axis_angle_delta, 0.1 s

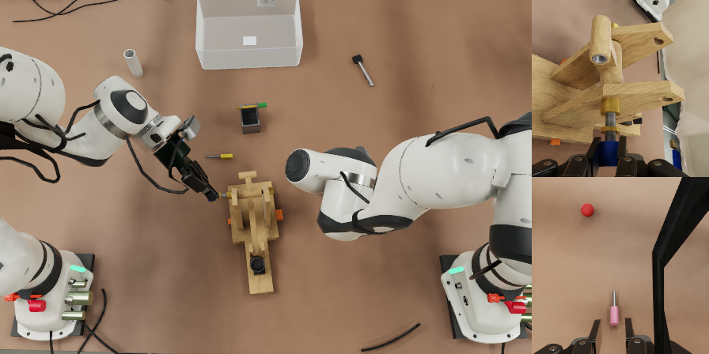R 216 -263 64, 16 -58 -80, -96 -27 1, 25. L 175 130 161, -56 -63 -54, -65 -6 76, 20. Camera -239 -15 1154, 42 1 -91, 0 -100 -1

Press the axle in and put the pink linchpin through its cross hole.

right position: 0.5 -1.4 -2.7; rotation: -0.51 -0.77 0.39 0.7; gripper: 2.6
left position: 0.0 0.0 0.0; rotation: -0.30 -0.85 -0.43 0.1; gripper: 0.0
